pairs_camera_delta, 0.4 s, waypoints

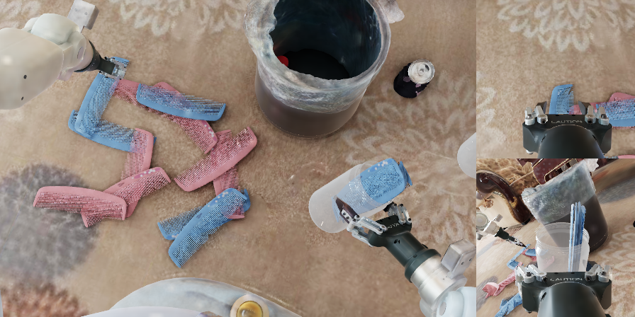R 211 64 1090, -53 -63 58, 81 -16 57, 86. L -282 -197 1302, 12 1 99, 93 36 -11, 65. Camera 1215, 0 -29 -96

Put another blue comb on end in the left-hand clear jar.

R: position x=+0 y=+1 z=+0 rotation rx=+0.1 ry=+0.0 rz=+0.1 grip=-41 | L: position x=+3 y=-5 z=+9 rotation rx=+0.6 ry=+0.2 rz=+0.3 grip=+1
